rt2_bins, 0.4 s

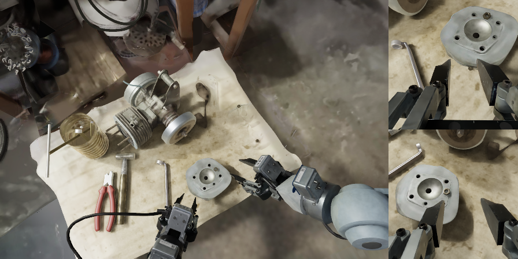R 612 -39 111, 62 33 -71, 47 -88 0, 44. L 601 109 87, 51 -52 -69, -72 -70 0, 30. Camera 551 120 767, 30 -15 -94, -44 -90 0

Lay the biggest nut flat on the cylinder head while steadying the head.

0 128 128 129 128 128 128 142 128 129 129 128 127 129 180
